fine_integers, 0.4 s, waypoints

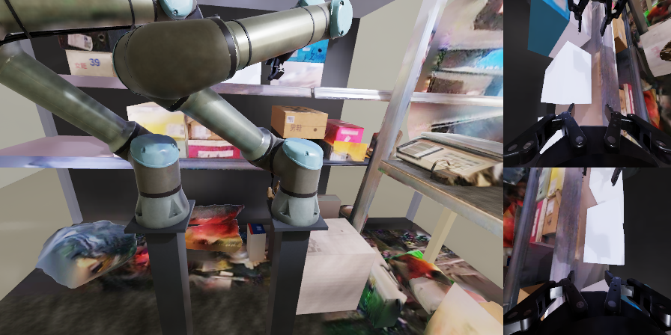R 392 -153 59, 83 22 -52, 51 9 85, 67. L 381 79 74, 72 -30 -62, -66 -1 -75, 66. Camera -565 -1 -2, 93 -10 -36, -8 -100 5
39192,-15328,5892,14520,18142,10577,6650,38149,7919,7414,-16670,19061,-10969,6630

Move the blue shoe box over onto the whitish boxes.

38955,-17193,6677,13393,19038,10137,5838,37309,7075,9856,-17058,19245,-10927,5838
